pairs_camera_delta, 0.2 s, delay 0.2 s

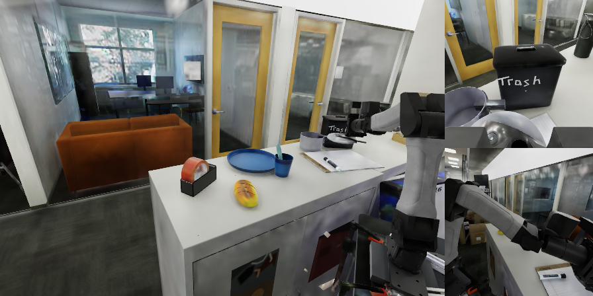R 604 -65 1030, 19 -11 98, 98 9 -18, 19. Camera 434, 2 -93 -37

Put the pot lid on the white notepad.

position x=+26 y=+29 z=-22 rotation rx=+2.2 ry=+2.7 rz=+0.5 grip=-19
